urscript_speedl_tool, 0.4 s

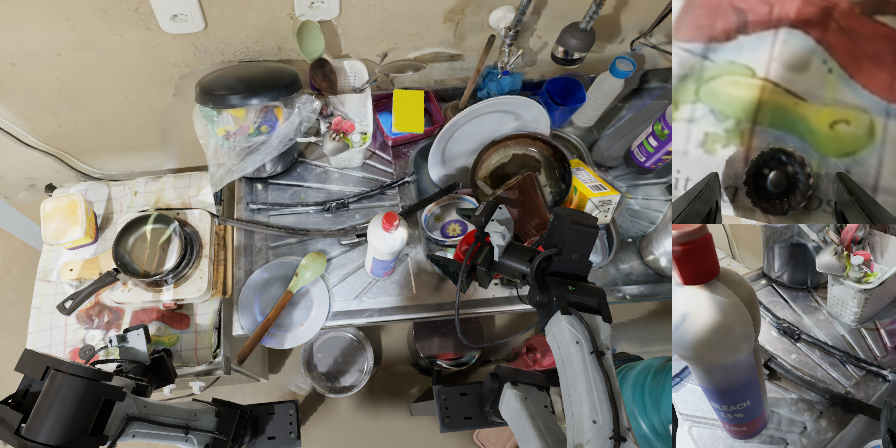R 180 696 278, -77 35 52, 57 2 82, 97. L -401 982 115, -16 84 51, 94 -2 33, 53. Camera 884, -1 92 40, 100 1 0

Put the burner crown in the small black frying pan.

speedl(in_tool([0.000, 0.000, 0.000, 0.00, 0.00, 0.00]), a=5) # right
rq_move(1) # right
speedl(in_tool([0.000, 0.000, 0.009, 0.00, 0.00, 0.00]), a=5) # left
rq_move(114) # left
